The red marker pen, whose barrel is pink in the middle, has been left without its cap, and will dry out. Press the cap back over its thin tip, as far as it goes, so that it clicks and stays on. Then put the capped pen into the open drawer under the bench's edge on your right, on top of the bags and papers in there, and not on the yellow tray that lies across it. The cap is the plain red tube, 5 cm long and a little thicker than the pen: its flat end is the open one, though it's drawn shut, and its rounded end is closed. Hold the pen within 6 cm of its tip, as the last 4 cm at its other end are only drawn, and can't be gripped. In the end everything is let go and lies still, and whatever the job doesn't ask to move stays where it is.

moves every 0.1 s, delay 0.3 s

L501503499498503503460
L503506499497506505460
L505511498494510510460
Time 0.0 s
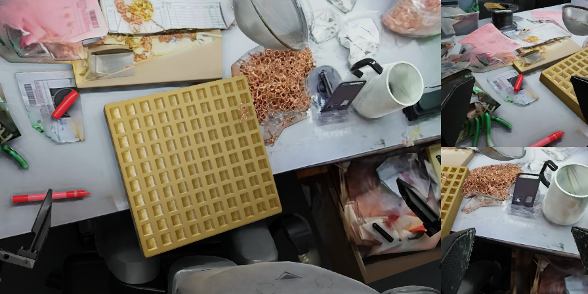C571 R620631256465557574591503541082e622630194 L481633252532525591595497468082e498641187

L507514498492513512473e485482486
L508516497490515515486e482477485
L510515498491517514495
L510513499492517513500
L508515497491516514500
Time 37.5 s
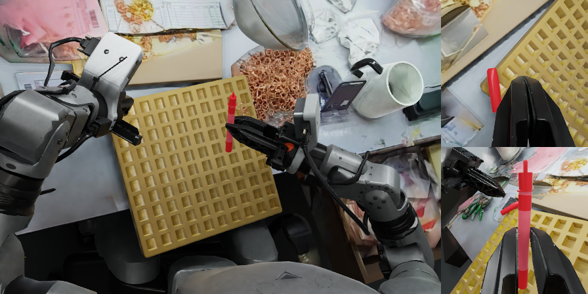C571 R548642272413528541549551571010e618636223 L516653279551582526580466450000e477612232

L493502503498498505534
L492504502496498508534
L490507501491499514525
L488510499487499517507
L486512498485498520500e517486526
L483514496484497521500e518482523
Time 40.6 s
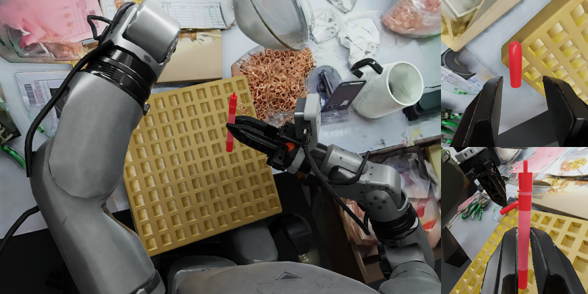C571 R548642272413528541550551571010e618636223 L512659278503599485589491456034e500598254

L493499503502499503500
L494500503502499503500
L494500503501499503500
L494500503501499503500
L492500503501499504500
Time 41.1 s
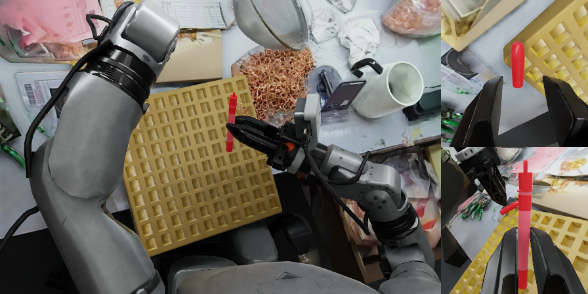C571 R548642272413528541550551571010e618636223 L511659279502599486590492457034e500598254

L490499504502499504500
L491499504502499504500
L491499504502499504500
L491500504502499504500
L492499504502499504500
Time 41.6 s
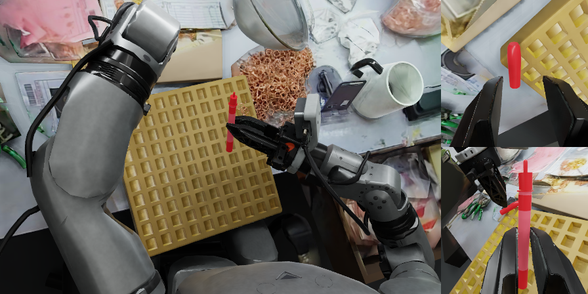C571 R548642272413528541550551571010e618636223 L512659278503599485590491457034e500599254

L491501504502499504500
L491503504502498503500
L491505504501498503500
L490505504501498503500
L489506504501498504500
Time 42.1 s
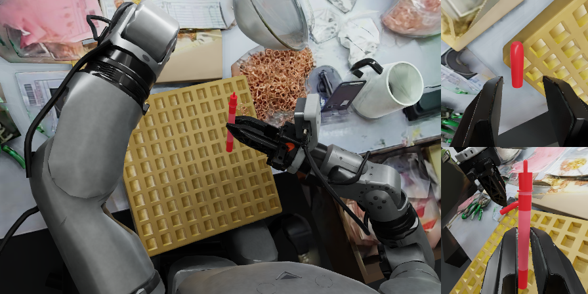C571 R548642272413528541550551571010e618636223 L511659278502599485590492457034e500599254

L488506505502498504500e502495500
L489506504502498504500e502495500
L491505503501498503500
L491506502501498503500
L491506504502499504500
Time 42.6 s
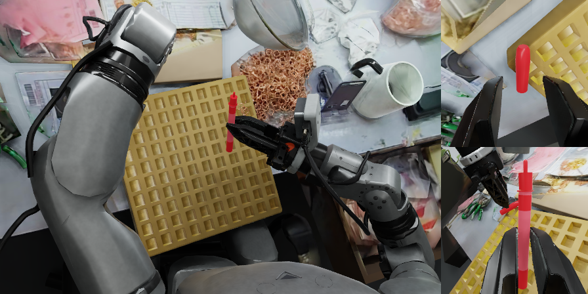C571 R548642272413528541550551571010e618636223 L510661279502599485590492457034e500599254

L492506504502499504500
L492504503501499503500
L493504503501498503500
L491505504502498504500
L491507504502499504500
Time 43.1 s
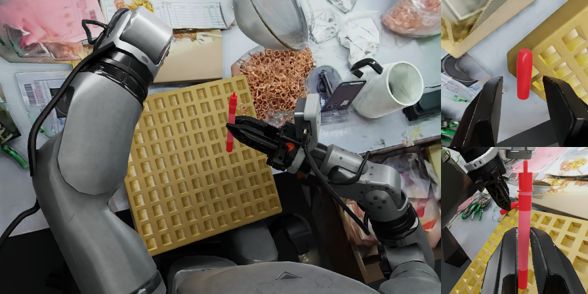C571 R548642272413528541550551571010e618636223 L510663278502599485590492457034e500599254

L493504504502499503500
L493502504502499503500
L492501504502499503500
L492501504501499503500
L492500504501499503500
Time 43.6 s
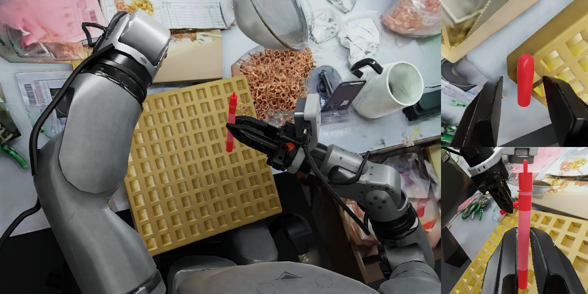C571 R548642272413528541550551571010e618636223 L510665278502599485590492458034e500600254

L490500504501499504500
L490500504502499505500
L490500504502499505500
L491500504502499504500
L493500503501499503500
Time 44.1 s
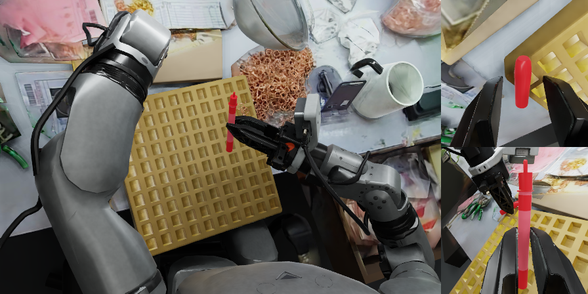C571 R548642272413528541550551571010e618636223 L511665278504599484590490458034e500600254

L493500503502499503500
L492500503502499504500
L492500503502499503500
L493500503501499503500
L493500503501499503500
L492500503501499504500
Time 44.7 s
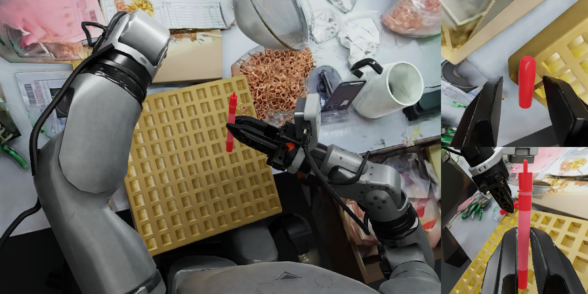C571 R548642272413528541550551571010e618636223 L510665279502599486590492458034e500600254

L491500503501499504500
L491500503501499504500
L490500504502499504500
L490500504502499504500
L490500504502499504500
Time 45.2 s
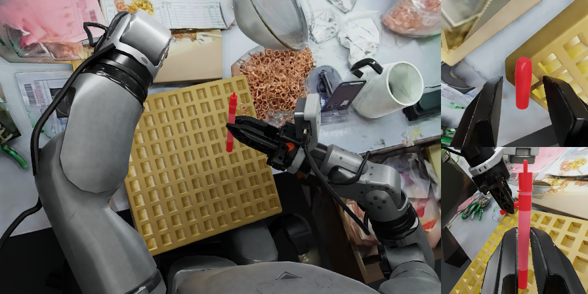C571 R548642272413528541550551571010e618636223 L511666278503599485590491458034e500600254

L491500503501499504500
L491500503501499504500
L490500504502499504500
L490500504502499504500
L490500504502499504500
L491500503501499504500
L492500504502499504500
L491500504502499504466
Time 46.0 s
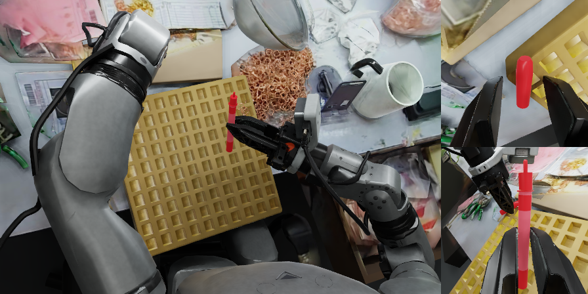C571 R548642272413528541550551571010e618636223 L511665278503599485590491458034e500600254

L491500504502499504466
L493500503501499503479
L492500503501499503489
L492500503501499503489
L491500503502499504489
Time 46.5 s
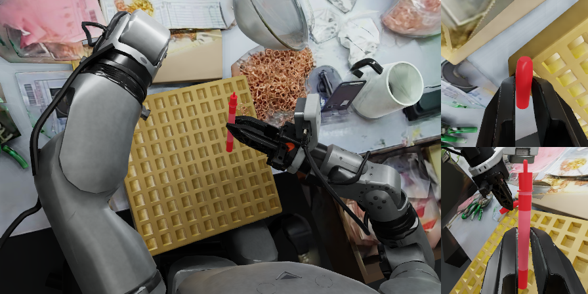C571 R548642272413528541550551571010e618636223 L510666279502599486590492458012e500600254

L490500504502499505490
L491500504502499504490
L493500503501499503490
L492500503501499503490
L492500503501499504490
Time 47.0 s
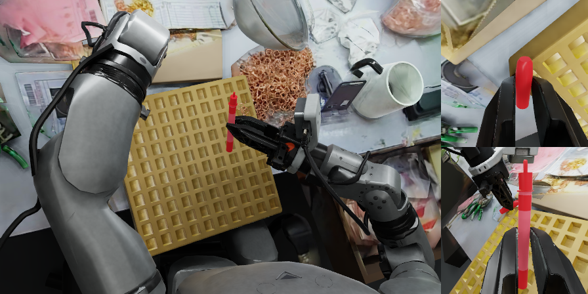C571 R548642272413528541550551571010e618636223 L510666279502599486590492458012e500600254

L491500504501499504490
L491500504502499504490
L490500504502499504490
L491500503502499504490
L492500503501499503490
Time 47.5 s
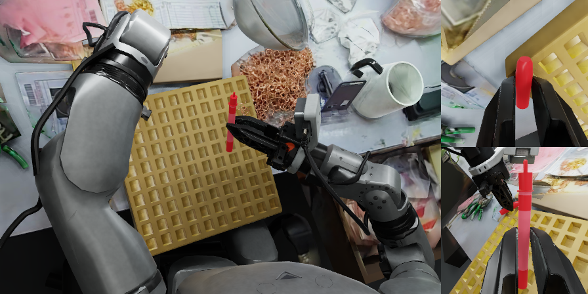C571 R548642272413528541550551571010e618636223 L511666278503599485590491458012e500600254

L493500503501499503490
L492500503501499503490
L490500504502499504490
L490500504502499504490
L490500504502499504490
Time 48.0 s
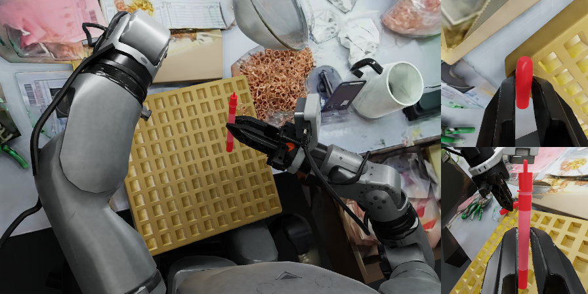C571 R548642272413528541550551571010e618636223 L511666278503599485590491458012e500600254

L491500503502499504490
L491500503502499504490
L492500503501499504490
L493500503501499503490
L492500503501499504490
L491500504502499504490
L490500503501499504490
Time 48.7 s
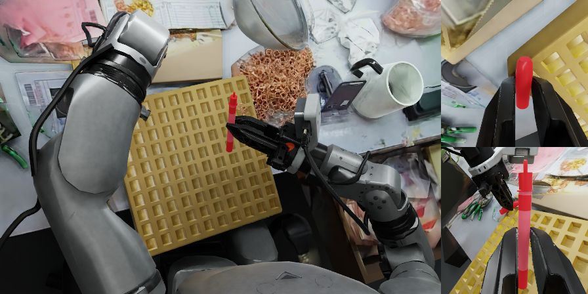C571 R548642272413528541550551571010e618636223 L511666278503599485590491458012e500600254

L491500504502499503490
L491500504502499504490
L491500504502499504490
L492500503501499504490
L492500503501499503490
L491500503501499504490
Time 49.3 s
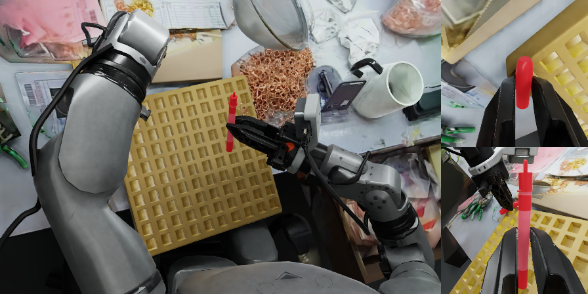C571 R548642272413528541550551571010e618636223 L510665279503599485590491458012e500600254

L491500504502499504490
L490500504502499505490
L491500504502499504490
L491500503502499504490
L492500504501499503490
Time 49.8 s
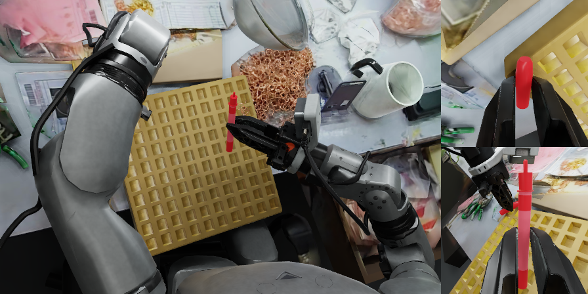C571 R548642272413528541550551571010e618636223 L511666278503599485590491458012e500600254

L493500503501499503490
L491500503501499504490
L490500504502499504490
L491500504502499504490
R501501500501499499491 L491495504502499503490
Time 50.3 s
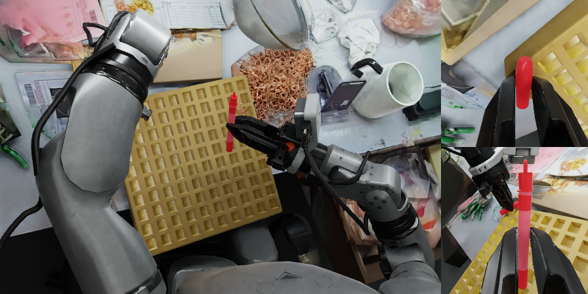C571 R548642272413528541550551571010e618636223 L511666278503599485590491458012e500600254

R502501500502498498491 L492491503502499503490
R503502500503497496491 L493486503505500499490
R503502500503497496491 L495483503508500496490
R502502500503497496491 L496487503507500496490
R502503500503497496491 L501487504509502493490
R503503500503497496491 L502486505511502490490
